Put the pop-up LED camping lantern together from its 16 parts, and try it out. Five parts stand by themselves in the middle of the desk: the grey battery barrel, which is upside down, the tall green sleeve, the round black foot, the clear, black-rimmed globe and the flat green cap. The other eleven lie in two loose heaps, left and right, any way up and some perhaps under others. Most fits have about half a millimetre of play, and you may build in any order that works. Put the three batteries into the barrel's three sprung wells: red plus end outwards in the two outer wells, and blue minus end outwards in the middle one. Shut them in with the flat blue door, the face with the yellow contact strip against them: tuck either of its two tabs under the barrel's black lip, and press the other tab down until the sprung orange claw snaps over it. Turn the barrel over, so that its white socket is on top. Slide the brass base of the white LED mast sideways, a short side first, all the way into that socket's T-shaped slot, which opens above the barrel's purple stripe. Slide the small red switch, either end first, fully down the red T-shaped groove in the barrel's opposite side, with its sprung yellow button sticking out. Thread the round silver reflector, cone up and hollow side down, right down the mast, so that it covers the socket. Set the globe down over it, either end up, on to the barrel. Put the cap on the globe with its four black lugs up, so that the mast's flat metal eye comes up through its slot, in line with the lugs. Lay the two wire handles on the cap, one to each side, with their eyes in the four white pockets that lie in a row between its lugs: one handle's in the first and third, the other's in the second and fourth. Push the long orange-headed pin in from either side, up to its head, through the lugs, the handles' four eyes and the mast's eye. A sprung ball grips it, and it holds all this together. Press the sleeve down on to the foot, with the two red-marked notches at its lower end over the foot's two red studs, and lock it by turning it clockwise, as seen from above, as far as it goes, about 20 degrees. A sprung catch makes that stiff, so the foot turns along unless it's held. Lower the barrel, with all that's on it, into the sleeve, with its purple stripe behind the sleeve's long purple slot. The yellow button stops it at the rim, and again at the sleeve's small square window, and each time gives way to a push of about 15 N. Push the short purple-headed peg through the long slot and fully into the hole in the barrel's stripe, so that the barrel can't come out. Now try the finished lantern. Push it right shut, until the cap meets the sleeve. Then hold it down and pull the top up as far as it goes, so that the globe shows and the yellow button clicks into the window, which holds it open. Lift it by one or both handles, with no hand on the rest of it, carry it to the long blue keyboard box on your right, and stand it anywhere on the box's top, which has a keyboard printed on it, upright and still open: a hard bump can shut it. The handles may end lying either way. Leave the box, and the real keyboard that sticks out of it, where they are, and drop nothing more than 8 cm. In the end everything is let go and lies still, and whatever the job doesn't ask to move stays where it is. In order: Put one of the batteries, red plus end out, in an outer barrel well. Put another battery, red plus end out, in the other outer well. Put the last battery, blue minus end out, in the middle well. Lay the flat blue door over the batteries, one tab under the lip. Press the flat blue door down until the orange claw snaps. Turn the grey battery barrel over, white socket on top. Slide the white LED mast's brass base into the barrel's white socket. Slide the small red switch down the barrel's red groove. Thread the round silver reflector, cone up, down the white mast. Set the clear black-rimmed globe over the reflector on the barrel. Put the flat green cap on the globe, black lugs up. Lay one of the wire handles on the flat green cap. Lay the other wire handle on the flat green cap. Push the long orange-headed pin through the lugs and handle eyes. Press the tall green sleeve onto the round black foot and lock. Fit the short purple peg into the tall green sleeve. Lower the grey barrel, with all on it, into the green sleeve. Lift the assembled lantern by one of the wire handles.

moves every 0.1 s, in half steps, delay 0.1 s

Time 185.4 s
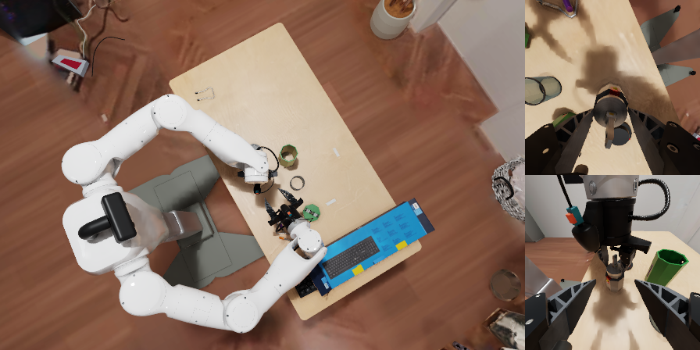C581 R512814280448550569580500560063e488758186 L498831298501600501400502496052e433738333

L500516500
L500516500
L500514500
L500508500
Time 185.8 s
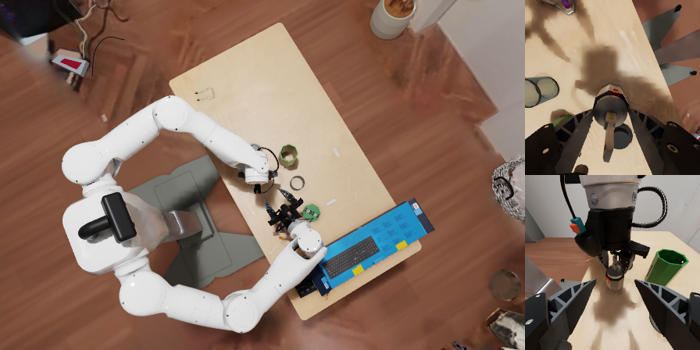C581 R512814280448550569580500560063e488758186 L498834298501600501400501496052e434739333

hold
hold
hold
R500500500500500500511 L500502500500500500514
R500500500500500500511 L500500500500500500509
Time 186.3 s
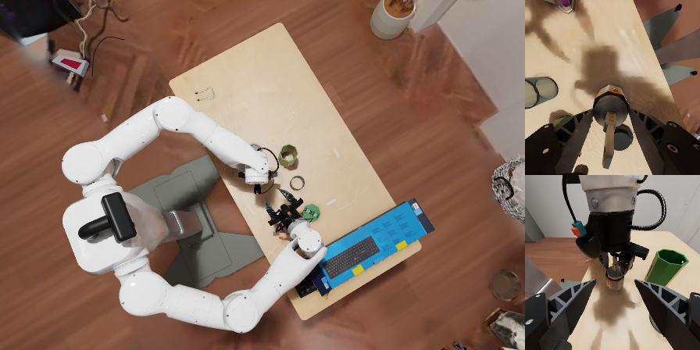C581 R512814280448550569580500560065e488758186 L498834298501600501400501496052e434739333

R500500500500500500507 L500500500500500500506
hold
R513506506489512499500 L500472500
R525512513479524496500 L500444500
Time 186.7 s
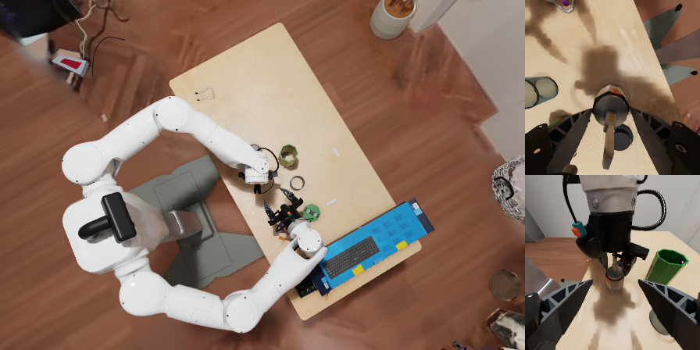C581 R512814280449551570581500559074e488758185 L498834298501600501400501496060e434739333

R526514515478528496500 L504424502
R524514514478528496500 L504424502
R525516513477528497500 L498430508490496497500
R526514515478528496500 L494436513480490495500
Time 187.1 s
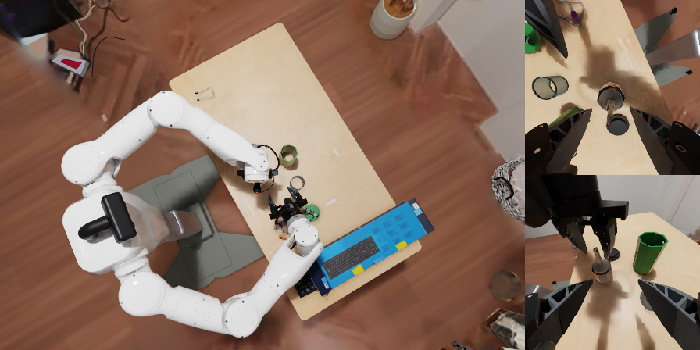C581 R519817283466563569592506539074e488755184 L498821298501600500400501496060e431733335

R526514515478528496500 L489462521473486491500
R523514516478526496500 L487486522470486489500
R524514519477526497500 L483504525466484492500
R521512520477526497500 L482508522466484492500
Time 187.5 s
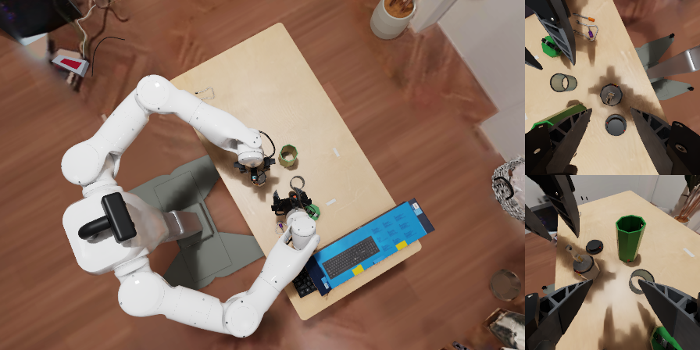C581 R525821285482576563598509517074e489753185 L496815302508598482401506487060e421733345

R523512521478526496500 L484508523466484492500
R523512521478528496500 L482508522466484492500
R524512523479528496500 L483508525467484490500
R525510521479526496500 L483510525467484490500
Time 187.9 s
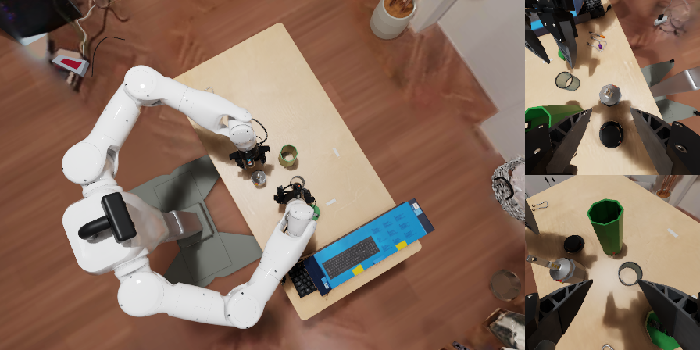C581 R531824288497586551600507494074e490753192 L494816306518590460404508475060e409740354

R525512521477528497500 L483510525466484492500
R525512521478528496500 L483510525466484492500
R516524521486520497500 L486508524470484492500e446538513
R507536517491512500500e498502544 L487508522476486495500e455532509
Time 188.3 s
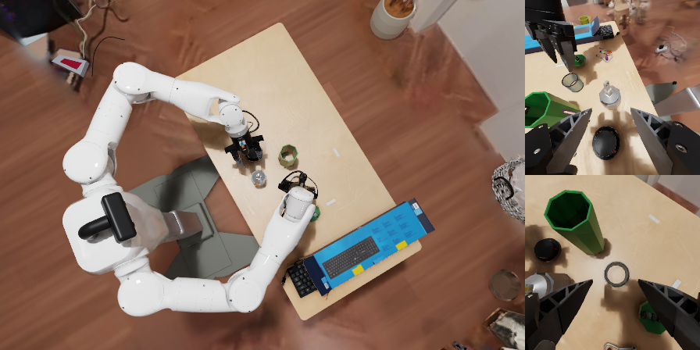C581 R538826291509593537597501474074e491754202 L491817311529577443407508464060e397746358

R505538512493508501500e500496536 L490506515478488496500
R505520507494504499500 L494504513487492498500
R501506503 L493504514486492497500
L495500515479490494500
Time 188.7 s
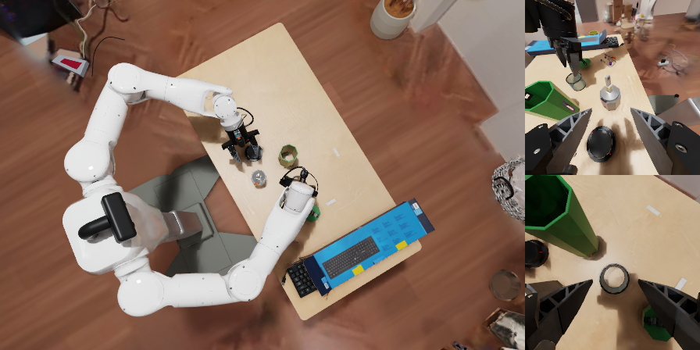C581 R539832293511594532595500469074e491755208 L489818313535568435410505457060e391751359

L489508521480488495500
Re504478502 L494506513490494497500
Re505472503 L495502511490494497500
L495500511484494496500
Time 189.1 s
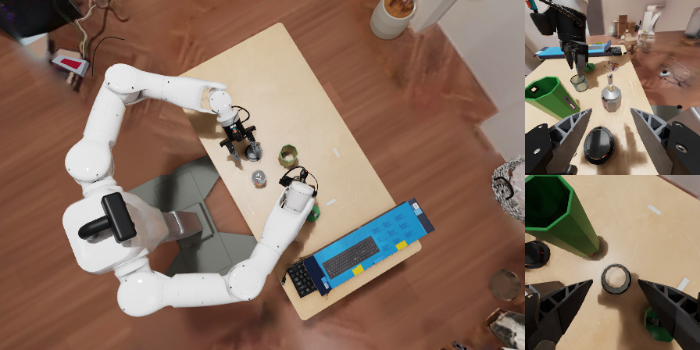C581 R539832293510594532595501468074e491753209 L488819315541559430413504452060e387753360

R496500503 L492506516484492496500
R496500503 L492506516484492496500
L495502511490494497500
Re504482502 L496502507
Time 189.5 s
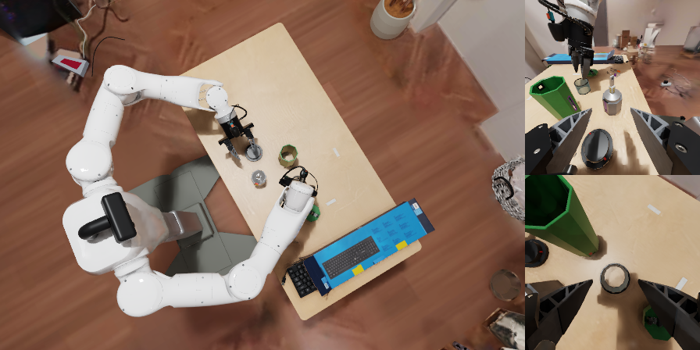C581 R538832293510594532595500469074e491752209 L487819318546550427415501448060e385755360

Re502484501
hold
hold
hold
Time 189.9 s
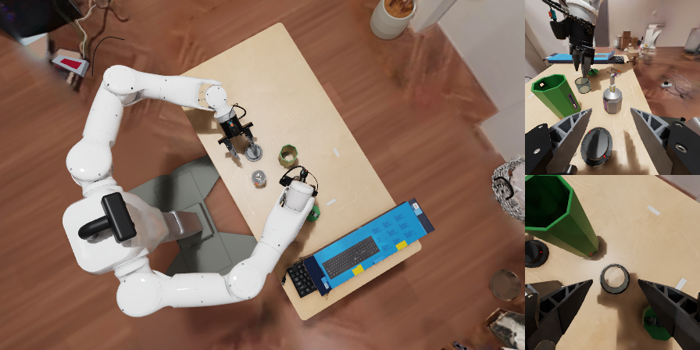C581 R539832293510594532595500469074e491750209 L487820318546550427415501447060e385755360

hold
hold
hold
hold
